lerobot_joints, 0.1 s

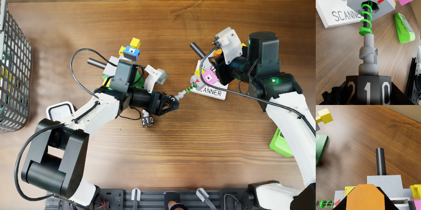R joints 10 83 63 -24 -20 -18, 393 -126 209, 61 45 -65, 59 -80 0, 20. L joints -20 99 51 -11 53 -5, 291 -2 101, 2 -86 -51, -53 -44 73, 40. Camera 30 32 906, 30 1 -95, 0 -100 -1
{"right_j1.pos": 9.6, "right_j2.pos": 83.0, "right_j3.pos": 63.4, "right_j4.pos": -23.9, "right_j5.pos": -20.0, "right_j6.pos": -18.0, "right_grip.pos": 19, "left_j1.pos": -19.8, "left_j2.pos": 99.0, "left_j3.pos": 50.8, "left_j4.pos": -11.5, "left_j5.pos": 52.9, "left_j6.pos": -5.0, "left_grip.pos": 39}

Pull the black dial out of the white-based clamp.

{"right_j1.pos": 9.4, "right_j2.pos": 82.8, "right_j3.pos": 63.7, "right_j4.pos": -23.7, "right_j5.pos": -19.7, "right_j6.pos": -18.0, "right_grip.pos": 0, "left_j1.pos": -19.9, "left_j2.pos": 99.3, "left_j3.pos": 50.8, "left_j4.pos": -11.5, "left_j5.pos": 52.7, "left_j6.pos": -5.1, "left_grip.pos": 23}
